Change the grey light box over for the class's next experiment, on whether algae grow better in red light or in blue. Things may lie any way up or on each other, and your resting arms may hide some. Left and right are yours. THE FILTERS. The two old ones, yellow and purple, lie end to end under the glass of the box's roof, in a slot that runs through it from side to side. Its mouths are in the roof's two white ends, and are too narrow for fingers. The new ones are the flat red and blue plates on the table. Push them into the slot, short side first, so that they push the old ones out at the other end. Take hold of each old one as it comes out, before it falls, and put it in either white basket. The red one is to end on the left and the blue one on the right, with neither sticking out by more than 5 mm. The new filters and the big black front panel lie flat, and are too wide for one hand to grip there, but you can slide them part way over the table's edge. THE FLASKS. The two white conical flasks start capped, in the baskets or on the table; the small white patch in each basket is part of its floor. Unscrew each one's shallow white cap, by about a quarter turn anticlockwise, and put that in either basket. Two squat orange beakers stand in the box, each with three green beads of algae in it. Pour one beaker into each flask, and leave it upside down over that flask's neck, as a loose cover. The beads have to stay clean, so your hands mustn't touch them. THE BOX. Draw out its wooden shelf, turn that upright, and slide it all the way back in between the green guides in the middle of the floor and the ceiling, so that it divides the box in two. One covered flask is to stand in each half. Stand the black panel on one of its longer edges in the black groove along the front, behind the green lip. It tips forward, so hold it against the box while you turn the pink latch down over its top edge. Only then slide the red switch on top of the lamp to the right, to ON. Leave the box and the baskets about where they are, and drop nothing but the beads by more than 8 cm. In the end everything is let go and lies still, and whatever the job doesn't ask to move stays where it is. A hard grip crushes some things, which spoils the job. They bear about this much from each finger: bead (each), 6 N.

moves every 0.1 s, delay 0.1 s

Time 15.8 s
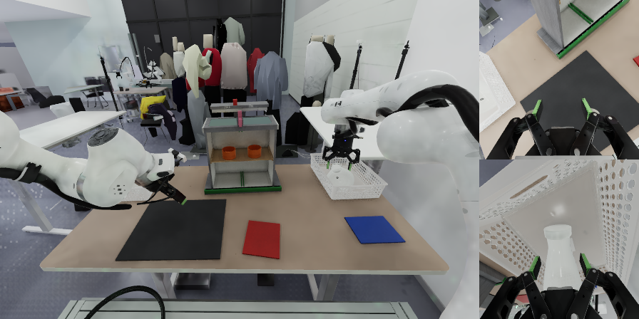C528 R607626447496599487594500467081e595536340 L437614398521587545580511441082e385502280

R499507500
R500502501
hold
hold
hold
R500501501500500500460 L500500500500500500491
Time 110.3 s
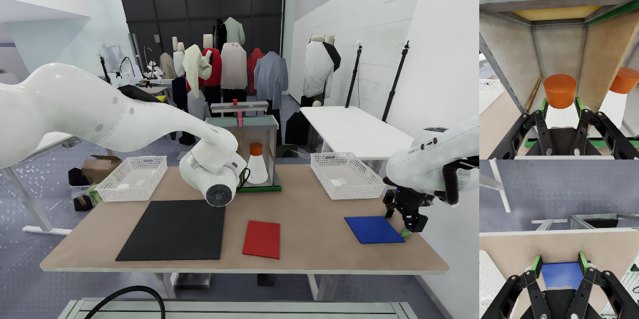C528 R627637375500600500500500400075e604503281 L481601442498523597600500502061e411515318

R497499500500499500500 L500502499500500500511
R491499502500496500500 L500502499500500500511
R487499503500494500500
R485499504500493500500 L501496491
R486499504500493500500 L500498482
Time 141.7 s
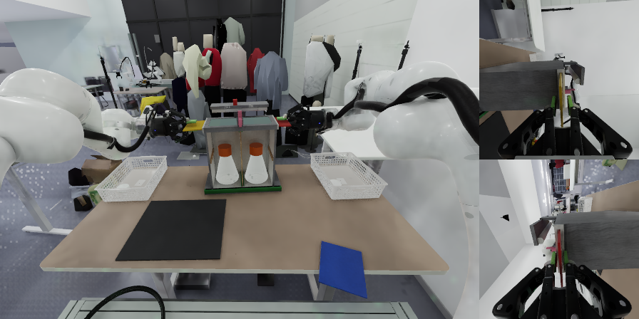C528 R534561449400500500500600502018e589530335 L453562448600499502499400500015e396524335

L500500500500500500486
L500500500500500500495
L500500500500500500495
L500500500500500500495
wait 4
R506500501
R513500501
R521500500
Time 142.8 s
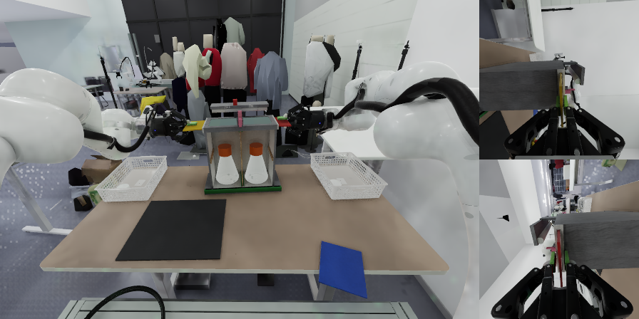C528 R537561449400500501500600502017e590530335 L453562448600499502499400500005e396524335

R525500498
R524500499
R523500499
R516500499
R511500499
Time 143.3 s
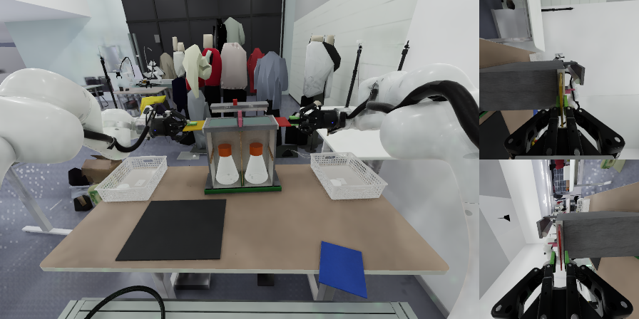C528 R549561449400499501499600502017e594531336 L453562448600499502499400500005e396524335

R503500499
hold
hold
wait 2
R501500500499499500482 L491500500
R501500500499499500482 L483500500
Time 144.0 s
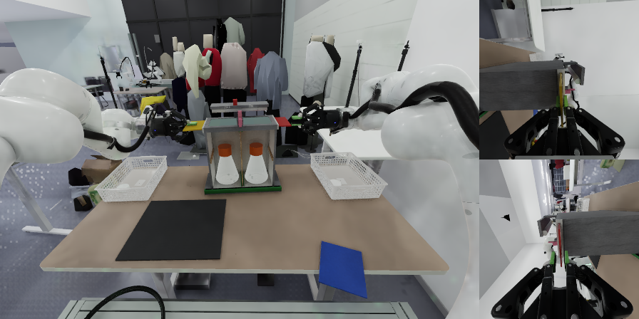C528 R550561449400500500500600501014e595532337 L453562448600499502499400500005e395524336

R501500500500500500485 L471500499
R500500500500500500495 L466500499
R493500500 L465501498
R488500500 L466501499
R480501500 L461507497500501506495
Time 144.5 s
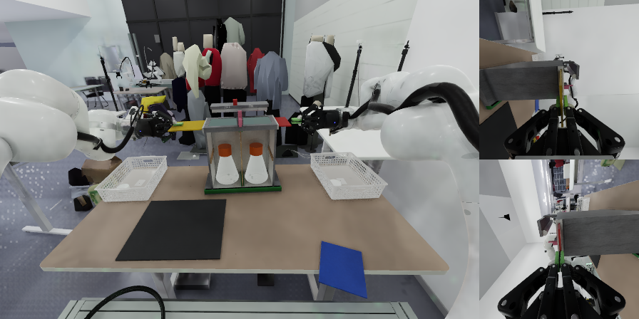C528 R547561449400500499500600501000e594532337 L435563448600499502499400500005e390524337

R478500499 L455514496500501511495
R477500499 L448522493500502519495
R477501500 L446529491499502524495
R481500500 L446532491499502527495
R485500501 L447532492500501526495
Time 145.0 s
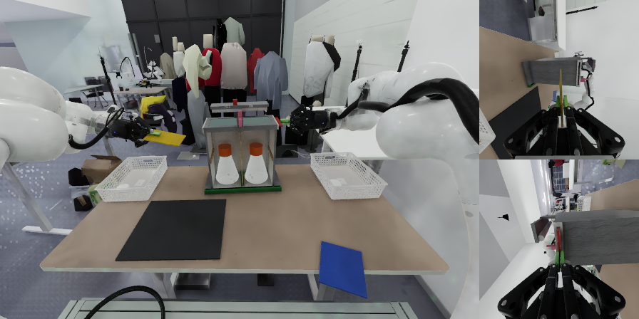C528 R536562448400500499500600501000e590530336 L408575445594534501534406500005e385524337

R491499500 L446532491500501526495
R495500500 L445532491499501526495
R511500501 L452533491499501523495
R525500501 L458537493499501521495
R529500501 L472543496499500514495
